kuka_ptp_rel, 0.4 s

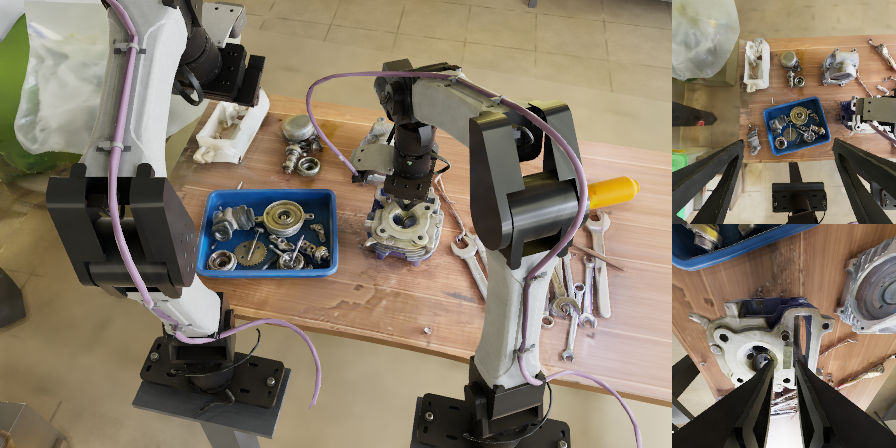R joints 29 107 83 -60 4 -58, 325 -28 117, 11 -1 -99, 99 -4 11, 22. L joints 12 75 91 -79 7 12, 278 242 321, 48 -1 -88, -2 -100 0, 90. Camera -307 -51 829, 61 14 -78, 22 -98 0

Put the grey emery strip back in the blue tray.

R: PTP_REL {A1 -0.03, A2 0.10, A3 0.01, A4 0.03, A5 0.00, A6 -0.03}
R: GRIP(22.7)
